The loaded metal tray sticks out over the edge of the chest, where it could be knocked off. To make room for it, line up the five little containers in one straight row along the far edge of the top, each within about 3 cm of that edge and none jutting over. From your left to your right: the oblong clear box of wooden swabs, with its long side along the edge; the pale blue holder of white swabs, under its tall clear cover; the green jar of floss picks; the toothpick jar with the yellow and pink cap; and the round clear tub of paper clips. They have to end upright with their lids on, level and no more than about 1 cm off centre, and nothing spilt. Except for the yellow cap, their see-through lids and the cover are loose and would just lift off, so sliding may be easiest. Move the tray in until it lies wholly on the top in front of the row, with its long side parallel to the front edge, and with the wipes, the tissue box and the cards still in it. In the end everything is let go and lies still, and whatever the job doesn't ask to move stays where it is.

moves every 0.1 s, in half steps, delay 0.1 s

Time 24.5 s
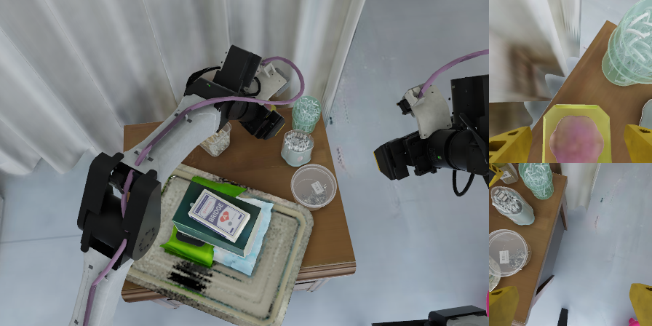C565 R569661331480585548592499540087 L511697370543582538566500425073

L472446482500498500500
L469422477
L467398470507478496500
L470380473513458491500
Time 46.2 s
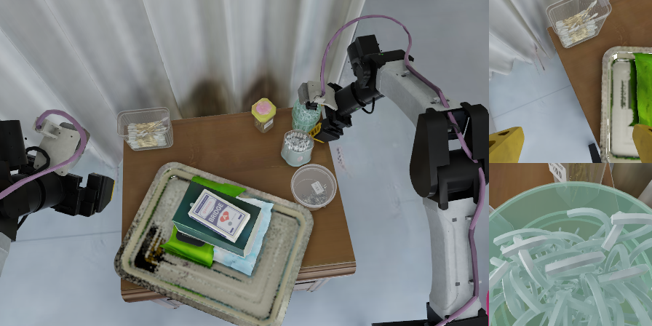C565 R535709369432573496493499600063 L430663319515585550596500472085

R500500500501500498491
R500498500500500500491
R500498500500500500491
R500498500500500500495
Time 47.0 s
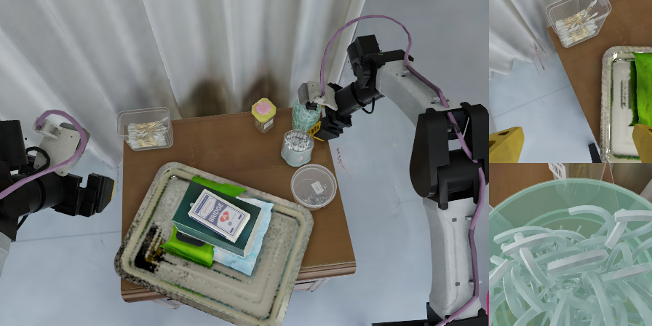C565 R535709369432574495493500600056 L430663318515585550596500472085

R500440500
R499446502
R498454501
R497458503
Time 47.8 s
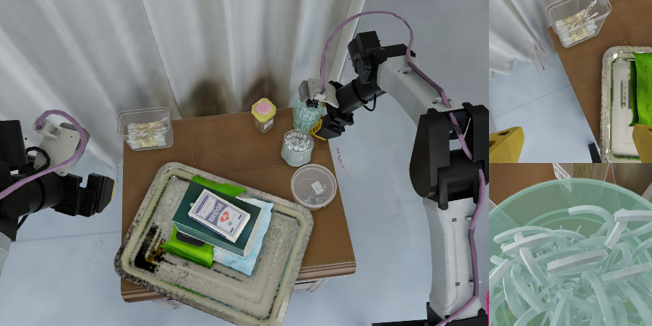C565 R536706368434574493493503600056 L430663318515585550596500472085

R496464507507500504500
R496470505505500504500
R497482503
R498494499
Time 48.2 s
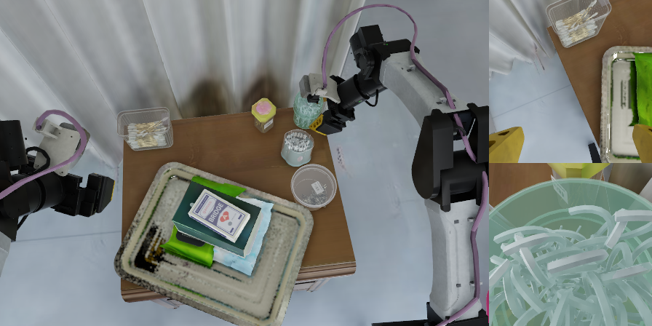C565 R536702370433574496493499600056 L430663318515585550596500472085

R499504498
R499506498
R499504498
R499506498
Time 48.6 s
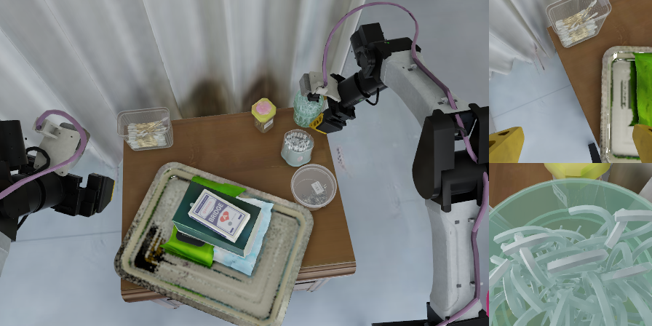C565 R536701370433574496493499600056 L430663318515585550596500472085

R500506500
R501506498
R501506498
R500506500
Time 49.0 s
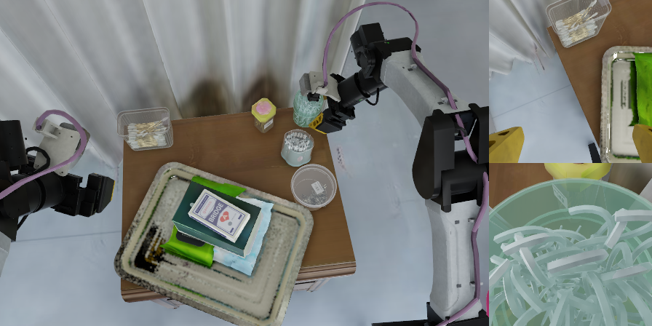C565 R535701369432573496493499600056 L430663318515585550596500472085

R500506500
R502506501
R502506501
R500506500
R500506500
R500506500
R502484501
R501464498
R501434498
R501414496
R490400491498512499500
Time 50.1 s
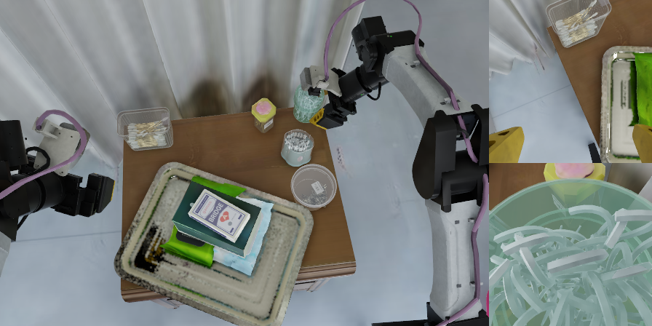C565 R535695370432573496493499600056 L430663318515585550596500472085

R481400486496524499500
R466418480494542498500
R454422487501552498500
R450438501507562498500
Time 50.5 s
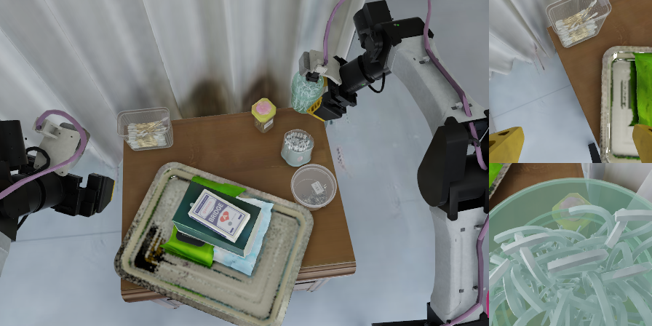C565 R532683367432573500504504600056 L430663318515585550596500472085

R450452521511568499500
R455468533513574499500
R458474540515578500500
R458474540516578500500
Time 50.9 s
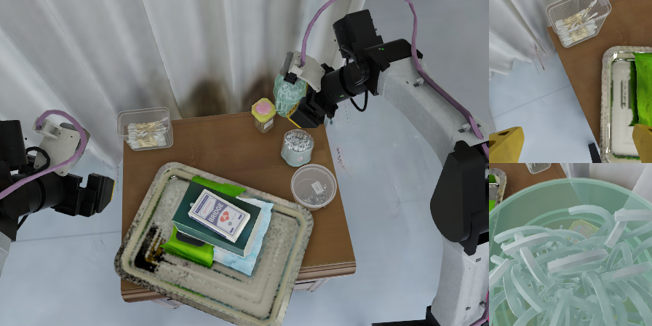C565 R523680362436576515531507595056 L430663318515585550596500472085

R458466540518580501500
R460458541520580502500
R462456539522582502500
R466456538522582502500
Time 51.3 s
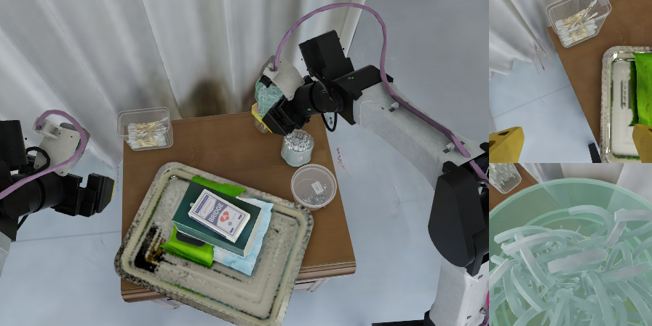C565 R513681362448578533560506580056 L430663318515585550596500472085

R469458537520584503500
R471456536520584503500
R471456538522584504500
R471462538520584503500
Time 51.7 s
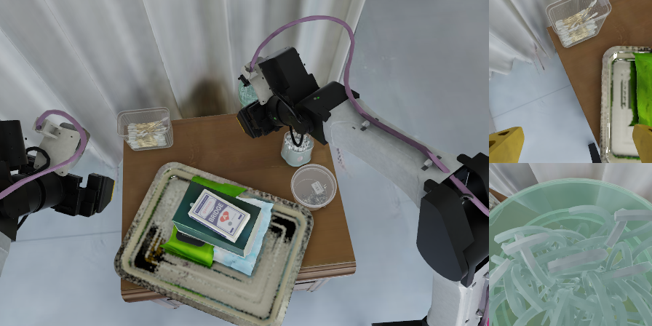C565 R505679361463578550582503557056 L430663318515585550596500472085

R475484530515584500500
R481500524511584497500
R484506520509584496500
R487516515509584496500
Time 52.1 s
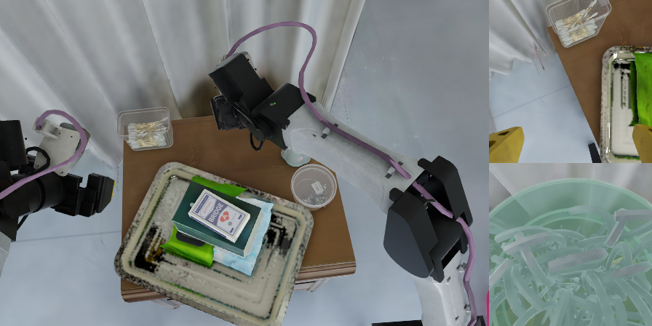C565 R495677362481577561596503527056 L430663318515585550596500472085

R492526512510582494500
R506556508510570493500
R517584507509558490500
R529598506510542488500
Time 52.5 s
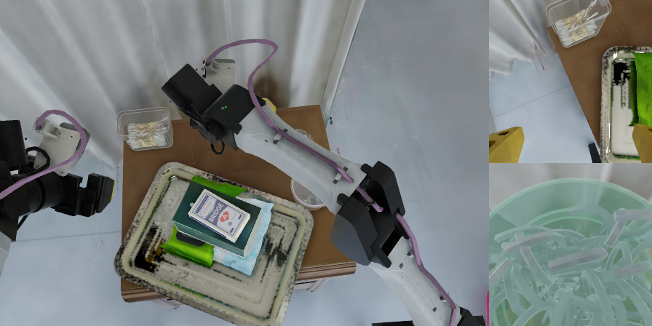C565 R487683362500577563600504496056 L430663318515585550596500472086

R524590517513528491500
R519570520516518494500
R510558525519512497500
R505546528521510498500
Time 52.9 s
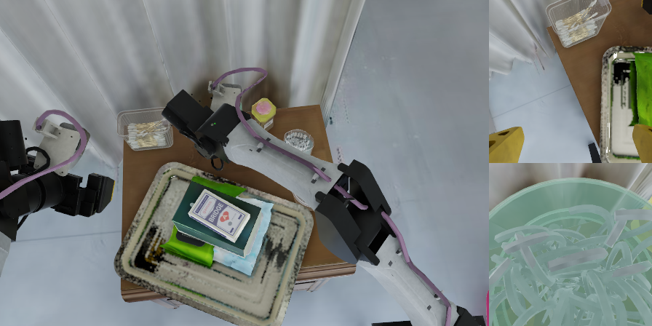C565 R490698360510580559599498485056 L430663318515585550596500472086

R502540530521510498500
R505534528521508498500
R506532524519508497500
R509526521518508495500
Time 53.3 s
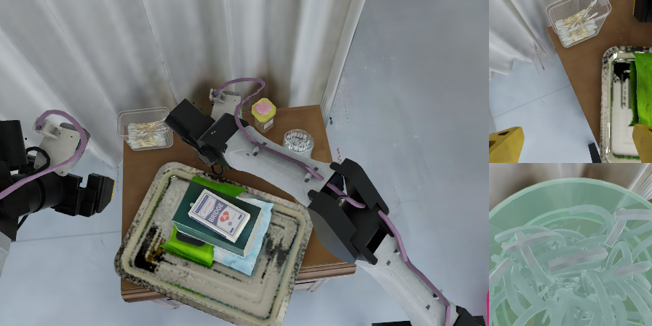C565 R490705361510579561599500484056 L430663318515585550596500472086

R508518523518508495500
R509512521518508495500
R511510520516508494500
R512508518515506492500
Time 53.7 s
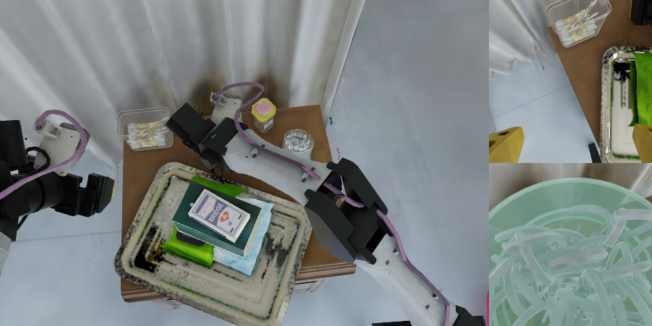C565 R489708362509578561599501484056 L430663318515585550596500472086

R512508518515506492500
R514508518515506492500
R514506518515506492500
R513504514513506491500
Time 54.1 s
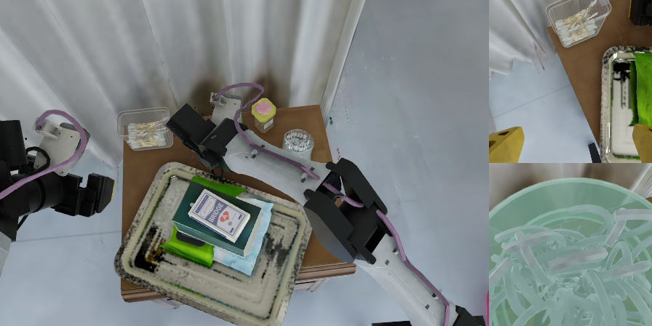C565 R489708362509577563599502483056 L430663318515585550596500472086

R511502511510506493500
R509500507508504494500
R505500504
hold
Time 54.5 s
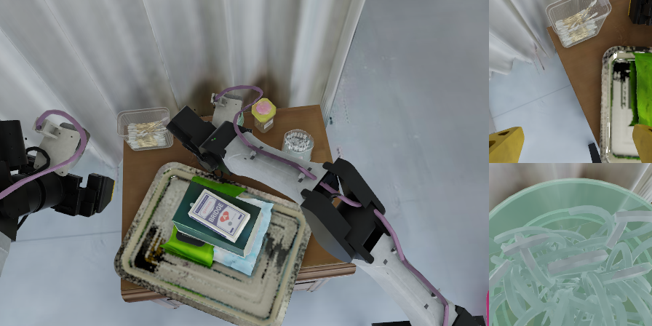C565 R491709364513574566598500481056 L430663318515585550596500472086

hold
hold
hold
R499500498498500501525
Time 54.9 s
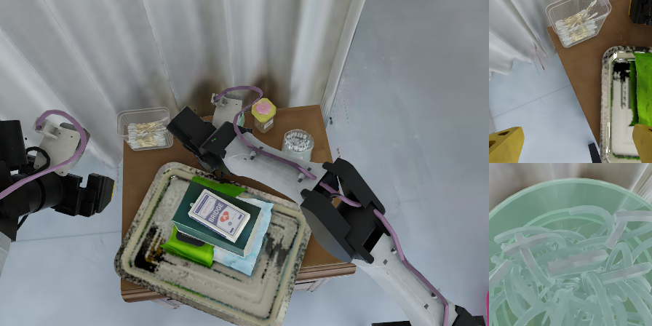C565 R491709364514573567598499481056 L430663318515585550596500472086

R499500498498500501525
R499500498498500501515
hold
hold
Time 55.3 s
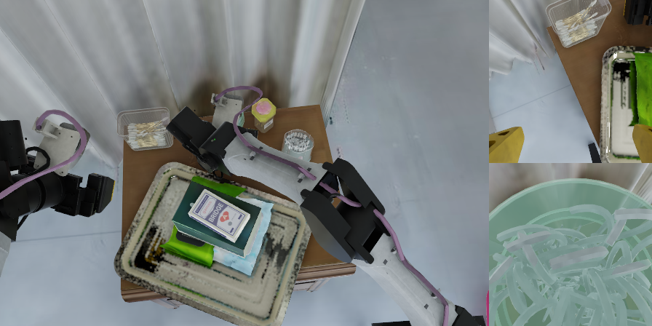C565 R491709364514573567598499481079 L430663318515585550596500472086

hold
R497484487
R494468476
R491450466
R488432459
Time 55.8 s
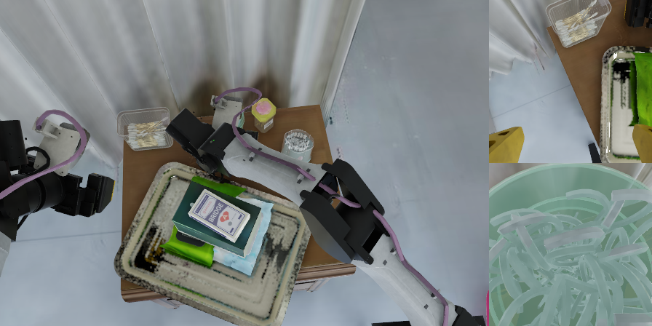C565 R491709362515574565598497481079 L430663318515585550596500472086

R491412458
R495394459504500507500
R524374465504498507500
R554364469504496507500
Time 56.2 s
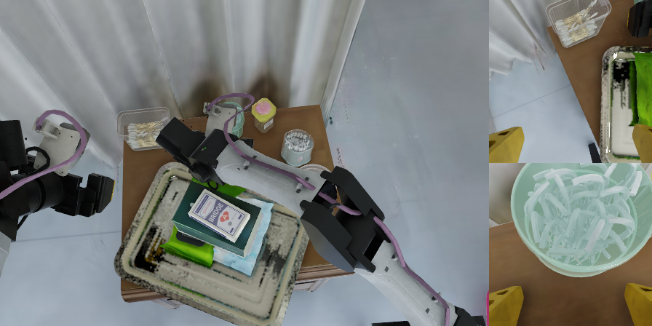C565 R489704355514575564598496483079 L430663318515585550596500472086

R587358472500490506500 L519502507
R599356473500482508500 L538504513
R614370478498476508500 L575510523501500498500
R620388477497472510500 L593514532
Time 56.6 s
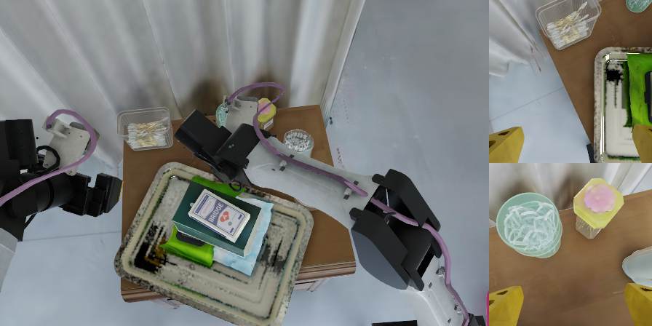C565 R502687348512577563599495487079 L435664319517585549595499468086

R623414474496466507500 L609516541504492499500
R623434468494462507500 L613514548506488500500
R624444466494460507500 L614512553508484500500
R622446465496458507500 L614506559511482499500
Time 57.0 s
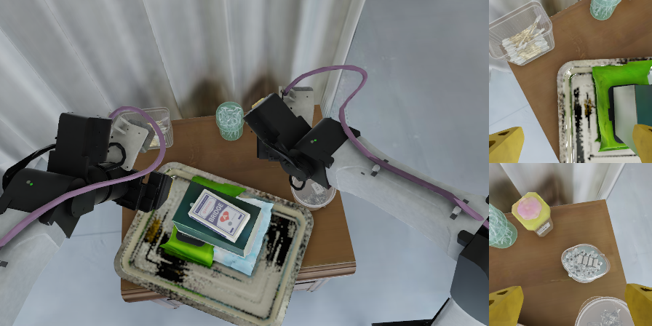C565 R526676343505580560600496498079 L457668322521587545592498462086

R620446465496456507500 L617496566513482497500
R619448460496452507500 L618490568516482496500
R618448458496452505500 L621494567516484496500
R618452450494450500500 L621500565516484496500
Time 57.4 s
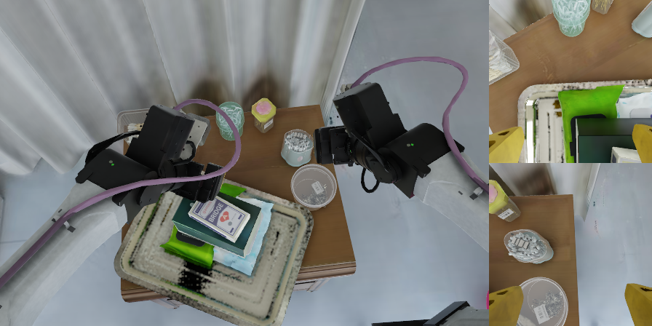C565 R550669338495583556599498512079 L478673327520587545593498462086

R608454447492450500500 L622506563515486498500
R601456443492448500500 L622508563514486496500
R572462449494452500500 L624508562514486496500
R545456458498458501500 L624510562514488496500
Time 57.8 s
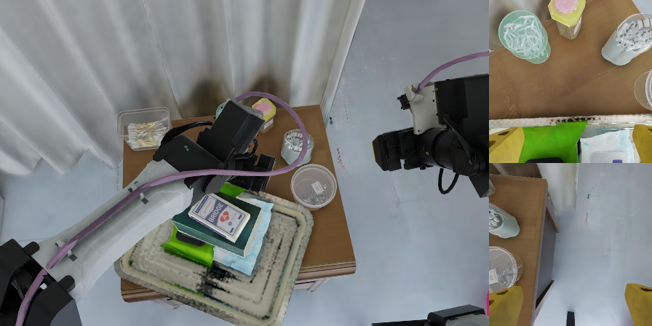C565 R573664333489586550597498524079 L500678334520586547593499463086

R508460473503464503500 L617510557513488497500
R491468481507472506500 L610512553511490499500
R485474487507482506500 L579508543508490500500
R486474492509488507500 L554506531508490502500
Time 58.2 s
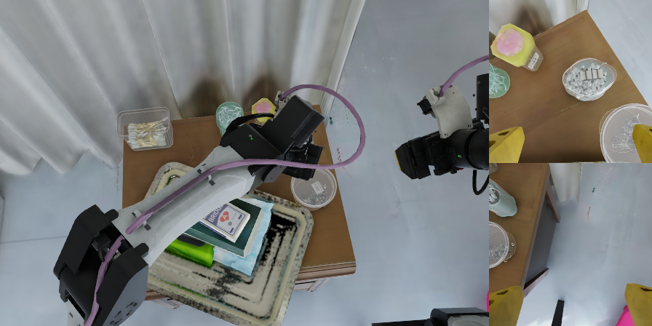C565 R578662329484588545593499536079 L522682341522584550593498463086

R489474495510492507500 L517502519505490504500
R492472498511494505500 L500498515505490504500
R492476498509494505500 L492496512505492504500
R496482501507496504500 L492496512505492504500
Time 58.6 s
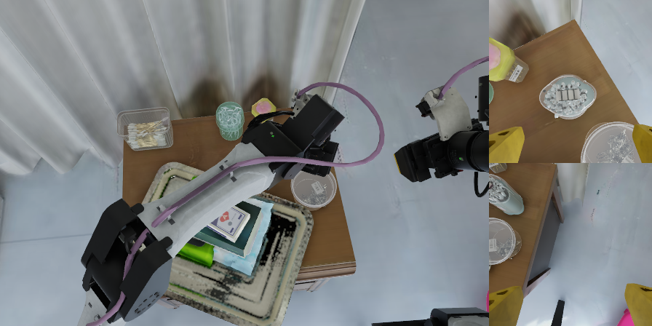C565 R577660328481587546592500539079 L527683343522583551593497464086

R498492501 L492496512505494504500
L494496513505494504500
L495496511503494503500
L497498510
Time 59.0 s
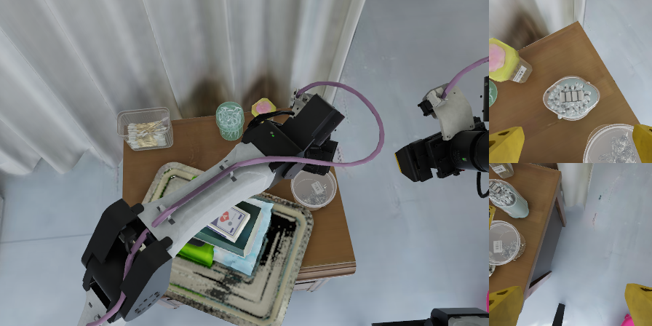C565 R576659328479586547591500541079 L527682344520583552594499466086

L496502505
L498504501
hold
hold
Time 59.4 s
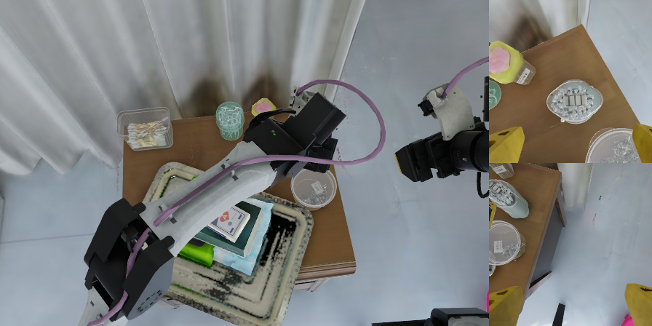C565 R576659328479585547591500541079 L527682344519582553595500467086

hold
hold
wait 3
L501518511
L502536523
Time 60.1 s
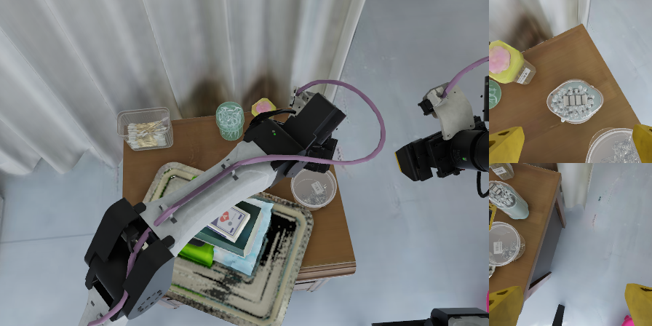C565 R576658329479585548591500541079 L527682344518583553595500467086

L508552531
L510556538
L510546538
L513530535504502495500
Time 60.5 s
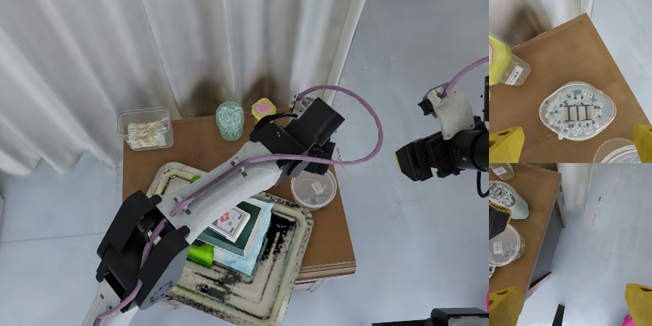C565 R576658329479585548591500541079 L527692347516584552595502468086

L515516529506504493500
L516510525506504493500
L512504518504504495500
L508502515504504495500
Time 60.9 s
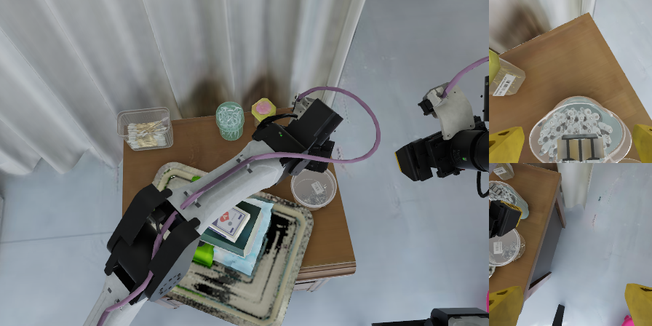C565 R576658329479585548591500541079 L528696350516583553595502469086

L505498512502502494495
L504494509501504496495
L502496507501504496491
L502496507501504496491
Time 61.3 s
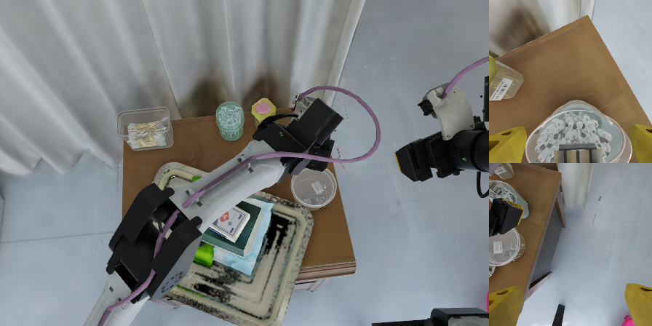C565 R576659329479585548591500541079 L529697351517583553595501468080

L503498505501502496491
L501498502501502498491
L501500498500502500491
L501500498500500500495
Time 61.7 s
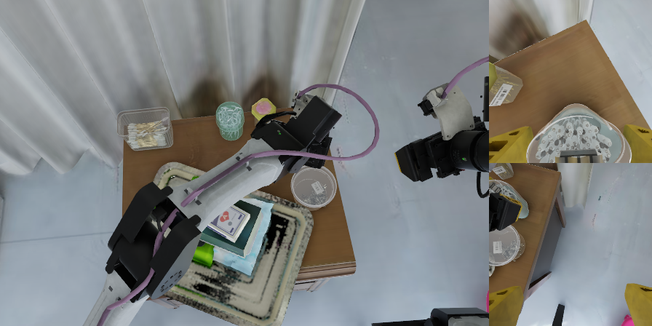C565 R576659329479585548591500541079 L529696352519582553595500467071

L499502498500500500495
L498494499500500500495
L498488499500500500506
L499488498
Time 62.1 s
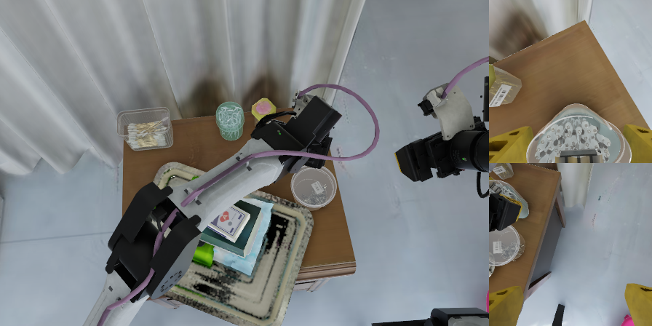C565 R576659329479585548591500541079 L529696352519582553594500467071

L499488498
L498488499
L498488499
L499488498
L499488498
L498488499
L498488499
L498488499
L500488500
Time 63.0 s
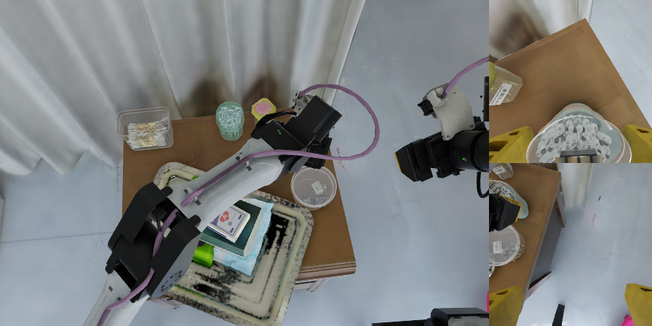C565 R576659329479585548591500541079 L529696352518583553594500467071

L502490501
L501490502
L501488502
L501488502
L501490502
L502490501
L501492502
L501492502
L502494501
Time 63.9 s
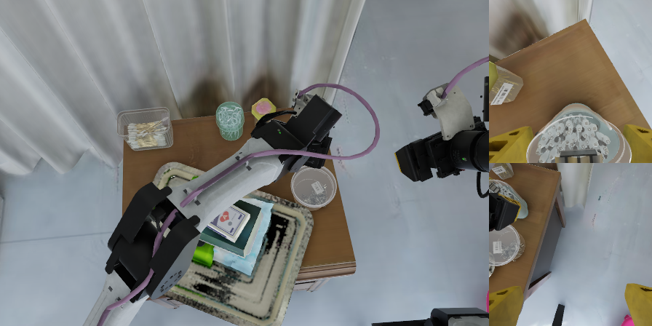C565 R576659329479585548591500541079 L529696352519583553594500467071

hold
hold
hold
hold
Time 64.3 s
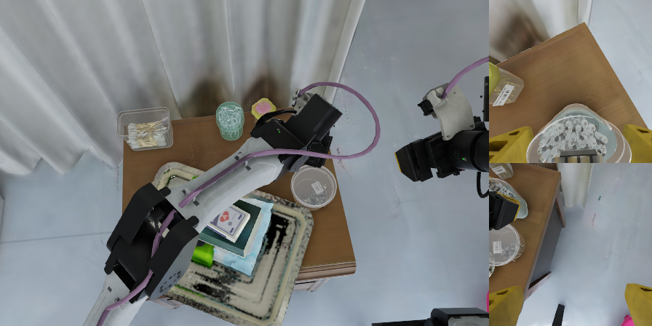C565 R576659329479585548591500541079 L529695352519582553594500467071

hold
L484496498
L466492497499502502500
L440492494499508502500
L422498495499516502500
L417506493500520500500
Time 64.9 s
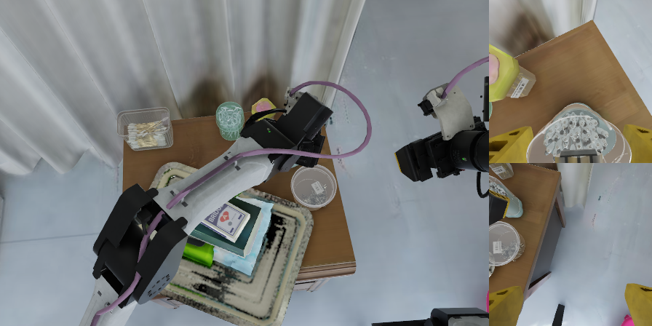C565 R576659329479585548591500541079 L523692351519583553594500466071

L422510495502524501500
L430512491502524501500
L434510490502522499500
L437510489502528499500
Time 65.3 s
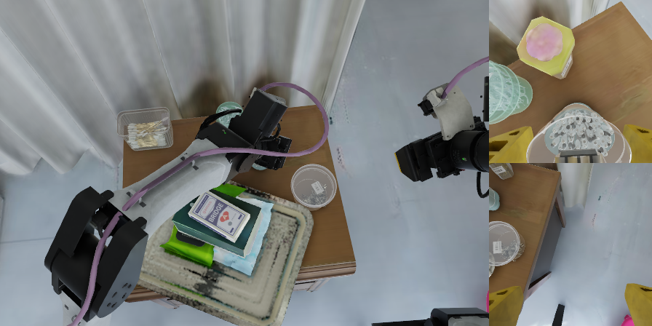C565 R576659329479585548591500541079 L508692350522583551592500460071

L436510491502536499500
L448512494502544501500
L460516493502550501500
L475518493502554501500
